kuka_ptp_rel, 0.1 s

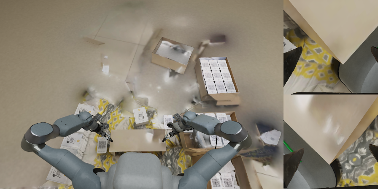R joints 52 45 -127 99 106 -39 -34, 314 -187 299, -34 45 -83, 48 -67 -56, 99. L joints -62 -34 139 -101 -97 39 38, 292 266 302, -28 -45 -85, -45 -72 53, 99. Camera 27 -15 1568, 48 3 -88, 5 -100 -1

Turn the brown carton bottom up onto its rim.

R: PTP_REL {A1 -3.05, A2 1.11, A3 0.53, A4 -2.37, A5 -0.59, A6 1.68, A7 -1.15}
R: GRIP(101.4)
L: PTP_REL {A1 3.56, A2 -2.22, A3 0.06, A4 2.53, A5 -1.53, A6 -3.12, A7 1.34}
L: GRIP(100.4)
